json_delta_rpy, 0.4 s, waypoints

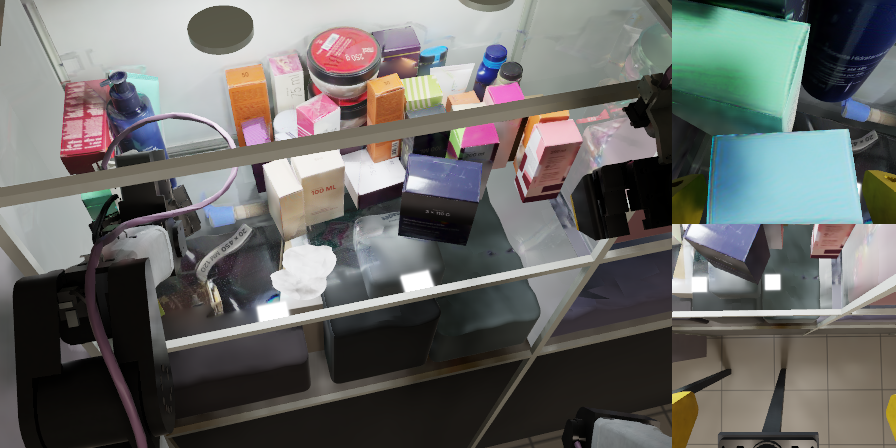R 194 -274 313, 48 -1 -88, -2 -100 0, 94. L 458 253 74, 68 22 -70, 31 -95 0, 79. Camera -101 97 820, 55 -12 -83, -22 -98 0

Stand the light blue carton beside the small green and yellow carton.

{"right": {"position": {"x": 0.0, "y": 0.0, "z": 0.1}}, "left": {"position": {"x": -2.4, "y": 0.2, "z": 0.0}, "rotation": {"roll": 0.1, "pitch": 0.6, "yaw": 0.1}, "grip": 0.46}}
